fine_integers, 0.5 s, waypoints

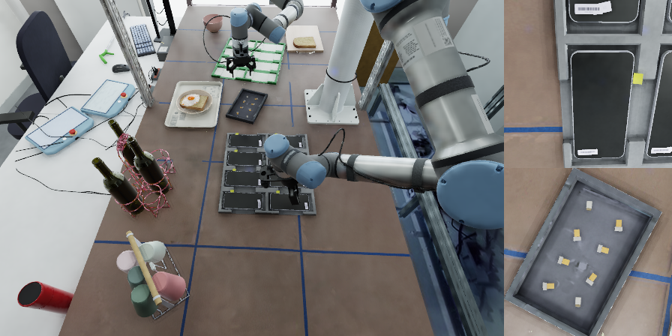R 472 -70 138, -1 -1 -100, 99 16 -1, 88. L 220 606 101, -32 -5 -95, 0 -100 5, 88. Camera 369 1127 995, 3 -58 -82, -100 -4 -1
47244,-7037,13785,20305,23964,-134,8760,21955,60572,10093,30516,-94,-5034,8760

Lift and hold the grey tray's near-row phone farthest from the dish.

47244,-7037,13785,20305,23964,-134,8760,21803,60244,9577,30949,14,-5065,8760
